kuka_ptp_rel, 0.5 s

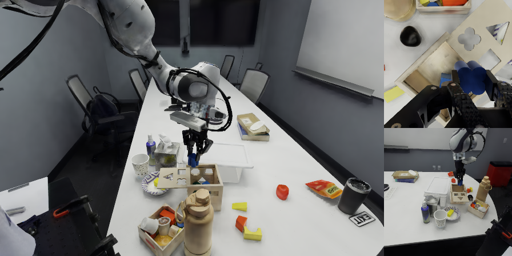R joints 2 32 -7 -107 4 127 -13, 577 -54 233, -21 0 -98, -7 100 1, 36. Camera 156 -482 666, 62 64 -46, 72 -69 0

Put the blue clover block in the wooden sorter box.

PTP_REL {A1 -0.49, A2 3.47, A3 -0.18, A4 4.63, A5 0.03, A6 -1.36, A7 0.21}
GRIP(0.4)
